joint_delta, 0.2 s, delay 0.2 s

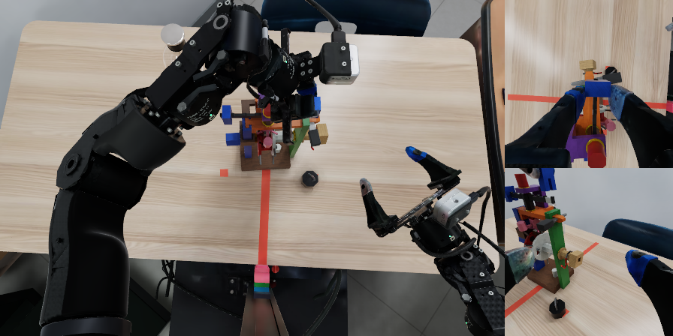R joints -26 53 -7 89 33 26 39, 277 -203 230, 81 59 0, 59 -81 -1, 92. L joints -73 -11 59 67 -74 -39 78, 352 -64 291, 3 -56 -83, -100 -4 0, 23. Camera 143 19 762, 22 1 -98, 6 -100 0

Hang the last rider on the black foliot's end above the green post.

R500500500500500500500501 L486484553484478493452477
